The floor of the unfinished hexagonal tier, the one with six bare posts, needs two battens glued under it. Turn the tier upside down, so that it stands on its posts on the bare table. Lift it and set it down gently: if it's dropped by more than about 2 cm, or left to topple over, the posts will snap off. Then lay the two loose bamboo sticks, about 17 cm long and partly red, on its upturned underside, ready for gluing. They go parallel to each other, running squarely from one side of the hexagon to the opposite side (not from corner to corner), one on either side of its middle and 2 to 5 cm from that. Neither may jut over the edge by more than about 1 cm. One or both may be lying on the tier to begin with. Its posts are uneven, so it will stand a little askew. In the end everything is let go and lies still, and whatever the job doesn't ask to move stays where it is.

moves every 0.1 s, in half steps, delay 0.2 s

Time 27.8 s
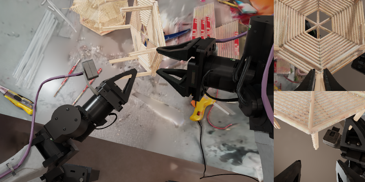C571 R510605305414536537505576436041 L499627309567494574529411466009

R485510535504508499500
R490512532502508498500
R492508529502508498500 L500504500
R492508527502506498500
R490512528500506498500
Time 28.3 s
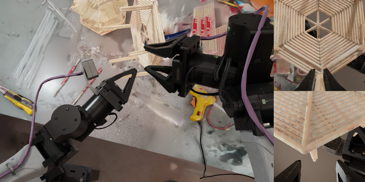C571 R505607308414536538505578437041 L499627309567494574529411466009

R490516528498506498500
R490516526498506498500
R493514523498506498500
R499510520500506498500
R503508520500506498500
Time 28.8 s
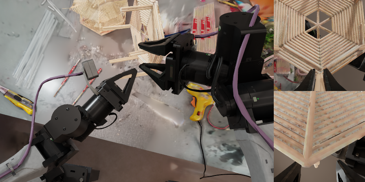C571 R502608309414536538505578437041 L499627309567494574529411466009

R503508520500506498500
R503508518
R503508518
R502508514
R501506510
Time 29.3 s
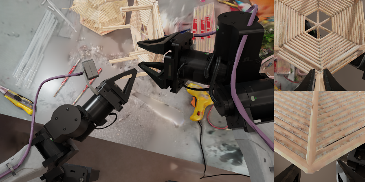C571 R502608311415536539504578438041 L499627309567494574529411466009

R501502504
hold
hold
hold
hold
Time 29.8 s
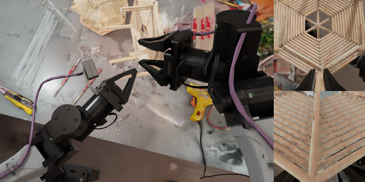C571 R502609312416536540504578437041 L499627309567494574529411466009

R500500498500500500460
R500500498500500500460
R500500498500500500483
R500498500500500500492
R500498498500500500492
R500498500500500500492
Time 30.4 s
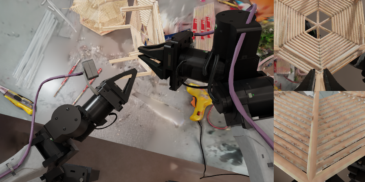C571 R502609312416536540504578437009 L499627309567494574529410466009

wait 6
L500500500500500500532
L500500500500500500532
L500502500500500502523
R500494500 L502506502
R500492500 L502508502
R500492500 L502508502
R500492500 L486510484
